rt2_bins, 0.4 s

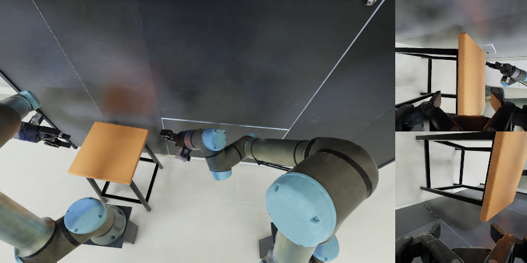R 355 177 358, 33 66 -68, -1 72 69, 88. L 293 601 361, 4 -91 -42, -3 -42 91, 88. Camera -104 19 1160, 54 3 -84, 10 -99 3

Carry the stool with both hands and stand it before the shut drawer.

0 81 168 130 183 151 160 0 128 128 128 128 128 128 0
